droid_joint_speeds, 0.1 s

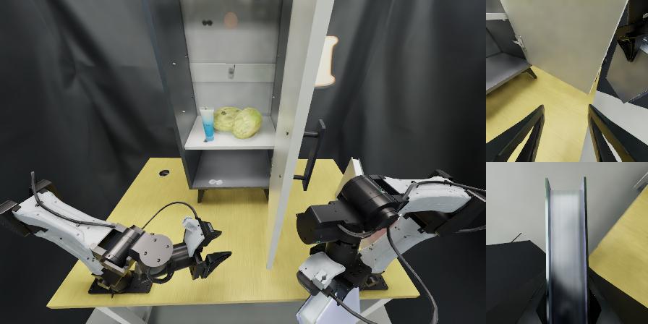R joints 102 73 84 -90 -23 -19, -108 -205 247, -42 8 -90, 78 55 -31, 36. L joints -108 64 44 -6 -43 -18, 6 48 244, 44 -84 -31, -89 -46 1, 63. Camera -250 -5 723, 79 -1 -61, -1 -100 0

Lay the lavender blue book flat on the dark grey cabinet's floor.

[0.23, 0.13, 0.22, 0.20, 0.55, 0.50, 1.00, -0.30, -0.03, -0.34, 0.45, 0.04, 0.11, 0.35]
